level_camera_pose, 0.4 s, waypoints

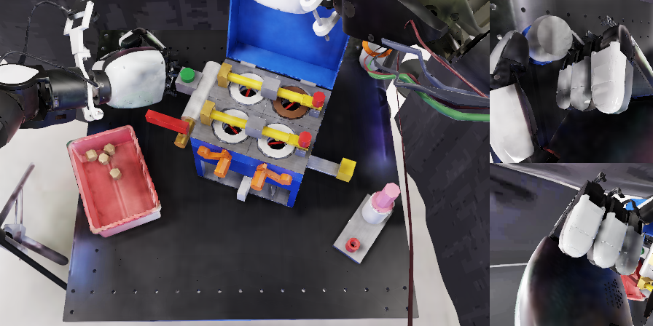R 77 439 448, 18 86 48, 94 0 -34, 9, tips 33 86 68, 33 50 74, 25 75 6, 39 75 -6, 52 74 -22. L -166 689 492, -6 75 66, 100 0 9, 39, tips 23 -100 70, 21 -34 73, 23 -72 9, 39 -70 -3, 56 -67 -12. Camera 721, 1 92 40, 100 -1 0
R519610362518586548594500466009t500500500i500500500m500500500r500500500l500500500 L459672373494575566600500509039t500500500i500500500m500500500r500500500l500500500

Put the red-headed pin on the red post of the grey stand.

R519610362517586548594500466000t500501500i500501500 L459652367497586552598492518000i500501500
